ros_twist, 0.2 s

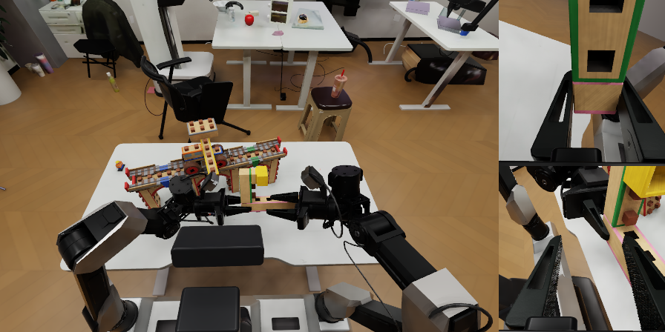R 189 -132 303, 24 94 -24, 90 -31 -32, 50. L 229 -67 232, -1 -100 3, -93 2 36, 31. Camera -86 -54 804, 62 -4 -78, -4 -100 1

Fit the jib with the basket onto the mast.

right_twist: {linear: {x: -0.055, y: 0.029, z: 0.042}, angular: {x: 0.29, y: 0.33, z: -0.52}}
right_gripper: {position: 0.050}
left_twist: {linear: {x: 0.023, y: -0.005, z: 0.022}, angular: {x: -0.04, y: 0.49, z: 0.17}}
left_gripper: {position: 0.000}
